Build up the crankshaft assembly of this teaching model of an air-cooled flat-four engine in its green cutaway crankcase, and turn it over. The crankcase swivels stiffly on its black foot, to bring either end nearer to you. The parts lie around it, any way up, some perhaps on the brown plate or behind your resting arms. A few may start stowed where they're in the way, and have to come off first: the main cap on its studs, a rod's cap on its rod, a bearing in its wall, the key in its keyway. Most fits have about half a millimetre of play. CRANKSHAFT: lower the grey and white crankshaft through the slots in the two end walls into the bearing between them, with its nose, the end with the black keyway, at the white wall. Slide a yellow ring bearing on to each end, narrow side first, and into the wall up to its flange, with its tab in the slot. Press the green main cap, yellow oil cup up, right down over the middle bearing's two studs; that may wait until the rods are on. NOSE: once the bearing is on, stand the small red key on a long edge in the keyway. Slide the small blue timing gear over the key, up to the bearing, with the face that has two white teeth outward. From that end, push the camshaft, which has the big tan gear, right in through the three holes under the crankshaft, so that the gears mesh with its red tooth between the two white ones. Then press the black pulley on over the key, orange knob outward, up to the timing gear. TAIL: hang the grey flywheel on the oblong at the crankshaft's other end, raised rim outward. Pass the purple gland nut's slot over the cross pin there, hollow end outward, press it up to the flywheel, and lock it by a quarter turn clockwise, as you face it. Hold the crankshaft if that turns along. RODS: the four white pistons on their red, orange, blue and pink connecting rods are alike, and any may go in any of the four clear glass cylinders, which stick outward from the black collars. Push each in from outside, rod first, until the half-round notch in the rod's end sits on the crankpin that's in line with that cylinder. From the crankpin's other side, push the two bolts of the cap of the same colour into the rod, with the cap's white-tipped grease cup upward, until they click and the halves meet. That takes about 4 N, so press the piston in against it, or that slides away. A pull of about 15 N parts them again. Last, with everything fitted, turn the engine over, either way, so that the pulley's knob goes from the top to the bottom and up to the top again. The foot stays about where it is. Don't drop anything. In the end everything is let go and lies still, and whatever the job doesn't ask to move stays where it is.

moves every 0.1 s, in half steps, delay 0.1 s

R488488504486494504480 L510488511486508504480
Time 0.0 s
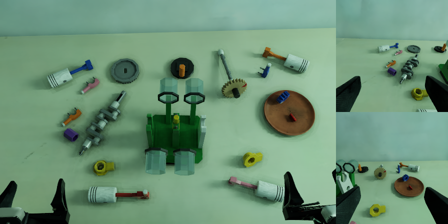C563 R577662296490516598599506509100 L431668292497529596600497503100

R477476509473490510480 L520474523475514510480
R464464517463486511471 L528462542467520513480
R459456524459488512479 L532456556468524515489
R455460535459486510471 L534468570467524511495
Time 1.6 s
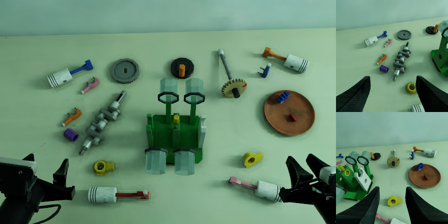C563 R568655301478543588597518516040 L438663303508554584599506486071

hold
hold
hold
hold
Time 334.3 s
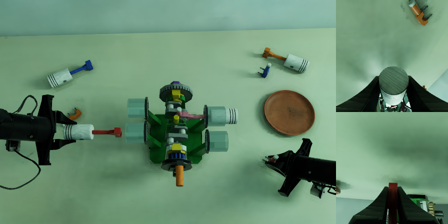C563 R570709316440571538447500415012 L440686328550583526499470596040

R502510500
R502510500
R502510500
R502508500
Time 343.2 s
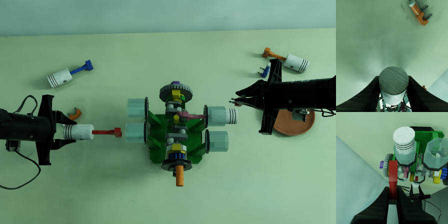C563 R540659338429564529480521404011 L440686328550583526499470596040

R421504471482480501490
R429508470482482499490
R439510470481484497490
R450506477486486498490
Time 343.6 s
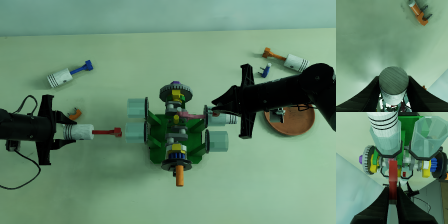C563 R527662333427567513491510401011 L440686328550583526499470596040

R465510483490490499490
R476512487494494499490
R483510492
R485510494498496498490
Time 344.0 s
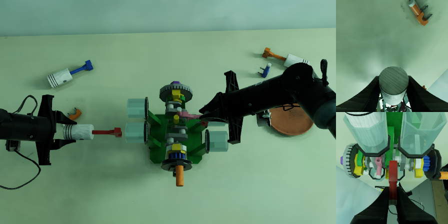C563 R521665329427568504498504400011 L440686328550583526499470596040

R488510498
R490510497498498500490
R490508499
R490508497498498500490
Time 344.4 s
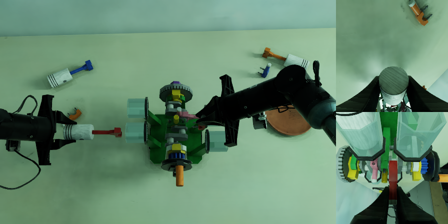C563 R519668328428569501499501400011 L440686328550583526499470596040

R490504499
R492498501
R494494503
R497492505
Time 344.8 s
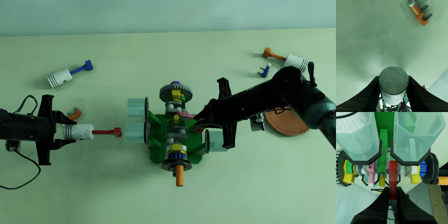C563 R519669327428569500500500400011 L440686328550583526499470596040

R497492505
R497492505
R497492505
R499494504
R499494504
R499494504
R500496502
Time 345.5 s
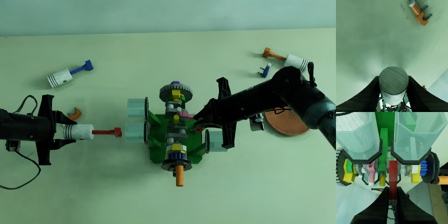C563 R518669328428569500500500400011 L440686328550583526499470596040

R500498502
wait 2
L502496498498500500490
L501492496496502499490
L508492497
L512496496
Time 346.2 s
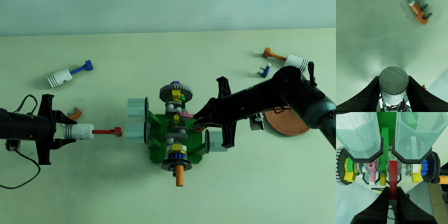C563 R518669328427569500500500400011 L441685328551582526499471596040

L516500496
L518500497
L518502497
L518502497
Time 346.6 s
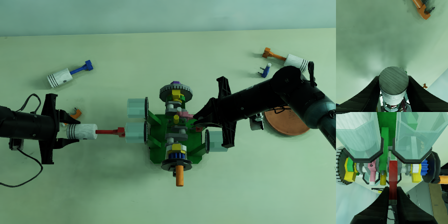C563 R518669328427569500500500400011 L443685327552582524500472596040

L516502500
L516502500
L514502500
L516502498
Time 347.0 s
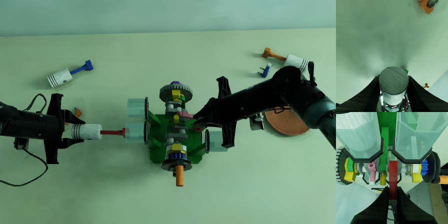C563 R518669328427569500500500400011 L446685327552583523501472596040

L516502498
L518502499
L518500499
L518500499
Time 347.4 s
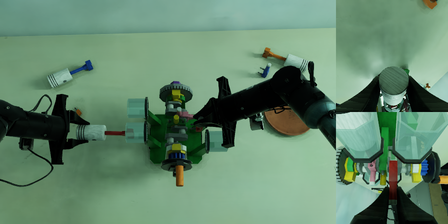C563 R518669328427569500500500400011 L449686327551583523501473596040

L516502500
L516502500
L516502500
L512500500
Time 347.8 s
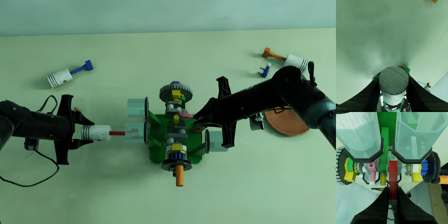C563 R518669328427569500500500400011 L452686327551583523501473596040

L514500500
L514498500
L516498500
L518496499
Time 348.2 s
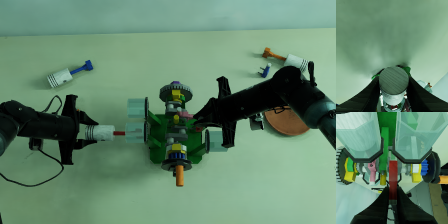C563 R518669328427569500500500400011 L454686327551583522501473596040

L518496499
L518496497
L518496497
L516496500
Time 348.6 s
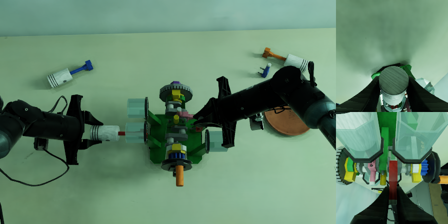C563 R518669328427569500500500400011 L457686327551583522502473596040

L516496500
L516496500
L518496499
L512496500
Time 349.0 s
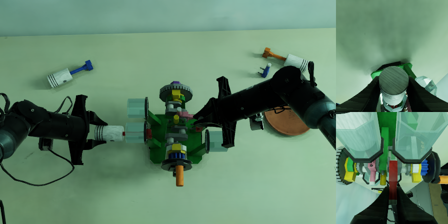C563 R518669328427569500500500400011 L460686327551583522502474596040

L506496501
L502496500
L500496500
L500496500
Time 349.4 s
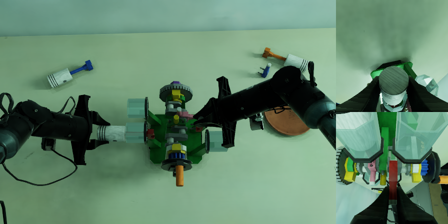C563 R518669328427569500500500400011 L462686327551583522502474596040

L500496500
hold
hold
hold
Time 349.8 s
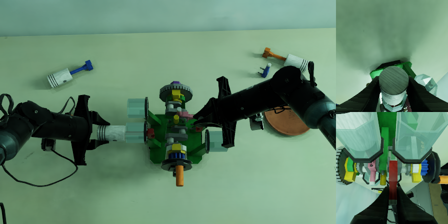C563 R518669328427569500500500400011 L462686327551583523501473596040

hold
hold
L502500502504500499490
L505500503506498501490
L508500503
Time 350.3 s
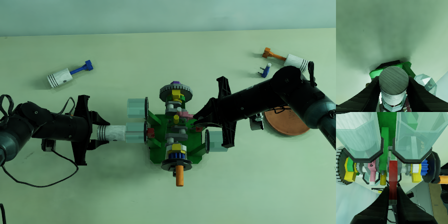C563 R518669328427569500500500400010 L462686327551583524500472596040

L512498502
L510498501
L512500500
L514500502
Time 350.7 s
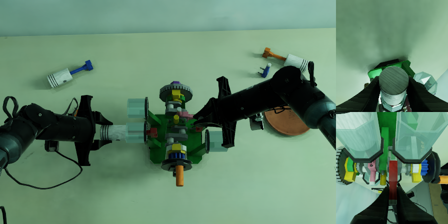C563 R518669328427569500500500400010 L464686327550583526500470595040

L510500501
L510500501
L512500500500498500490
L512500500
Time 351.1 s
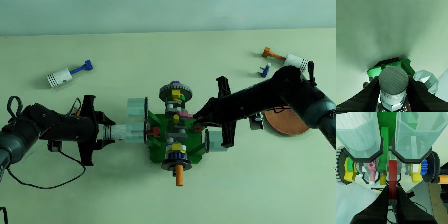C563 R518669328427569500500500400010 L466686327550583526500470595040

L512500500
L514500500
L510500501
L510500501
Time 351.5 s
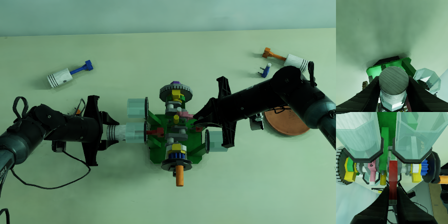C563 R518669328427569500500500400010 L468686327550583527499470595040

L510500501
L512500502
L516500502500504500490
L514500502
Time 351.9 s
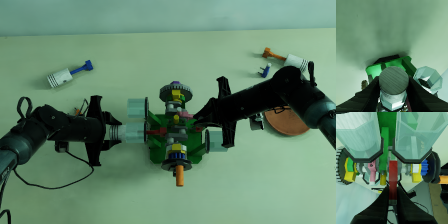C563 R518669328427569500500500400010 L470686327550583527499470595040

L516500502
L519500503
L515500504
L511500505
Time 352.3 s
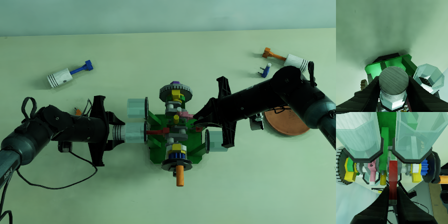C563 R518669328427569500500500400010 L471686327549583527499469595040

L507500503
L505500503
L505500503
L505500503
L503500504
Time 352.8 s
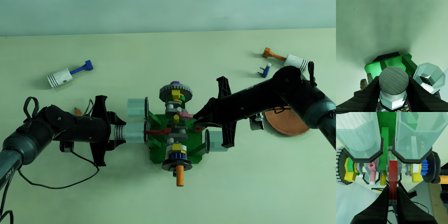C563 R518669328427569500500500400010 L472686327550583527499469595040

hold
hold
hold
hold
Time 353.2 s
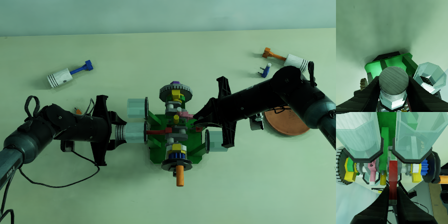C563 R518669328427569500500500400010 L473686327550583526500470595040

hold
L500500500
hold
L500500498500500500514
L502500498500500500509
L502500498500500500507
L499504496
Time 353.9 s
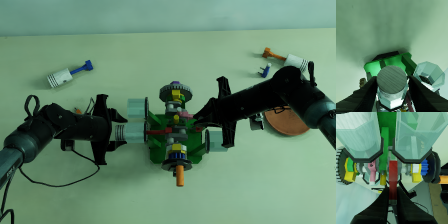C563 R518669328427569500500500400010 L473685328550582527500469595049

L499504494
L499504494
L485504494
L475504496
L471504494
L469502494
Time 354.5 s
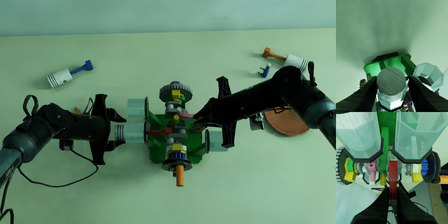C563 R518669328427569500500500400010 L471685328550583527500469595049

L479500493
L483500492
L485498494
L483500492
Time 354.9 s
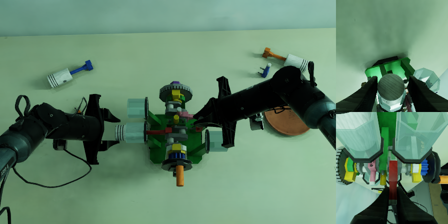C563 R518669328427569500500500400010 L468686328549583527501469595049

L481498493
L483498492
L489498494
L495498493
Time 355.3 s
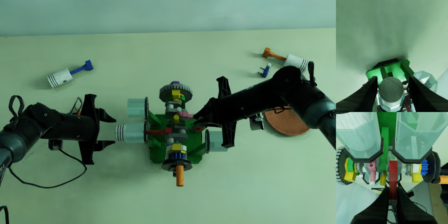C563 R518669328427569500500500400010 L465686328549583527501469595049

L497498494
L497498494
L499498494
L499500494
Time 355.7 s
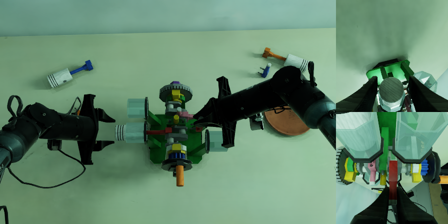C563 R518669328427569500500500400010 L465686328550583527501469595049

L499500496
hold
hold
L500500500500500500460
